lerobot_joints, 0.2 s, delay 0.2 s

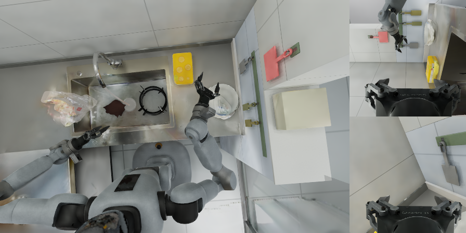R joints -68 53 30 129 77 -20 66, 528 -403 256, 86 -37 -35, -49 -76 -42, 101. L joints 104 14 -5 -115 41 -10 -61, 332 168 212, 44 -90 0, 0 0 -100, 102. Camera 301 -244 1191, 5 4 -100, -9 -99 -5
{"right_j1.pos": -67.7, "right_j2.pos": 53.4, "right_j3.pos": 30.4, "right_j4.pos": 129.2, "right_j5.pos": 77.3, "right_j6.pos": -19.6, "right_j7.pos": 65.8, "right_grip.pos": 99, "left_j1.pos": 104.3, "left_j2.pos": 13.7, "left_j3.pos": -4.8, "left_j4.pos": -114.9, "left_j5.pos": 41.2, "left_j6.pos": -9.9, "left_j7.pos": -61.1, "left_grip.pos": 100}

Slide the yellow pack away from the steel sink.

{"right_j1.pos": -52.7, "right_j2.pos": 45.7, "right_j3.pos": 16.2, "right_j4.pos": 117.9, "right_j5.pos": 86.6, "right_j6.pos": -33.5, "right_j7.pos": 63.7, "right_grip.pos": 81, "left_j1.pos": 104.3, "left_j2.pos": 13.7, "left_j3.pos": -4.8, "left_j4.pos": -114.9, "left_j5.pos": 41.2, "left_j6.pos": -9.9, "left_j7.pos": -61.1, "left_grip.pos": 100}
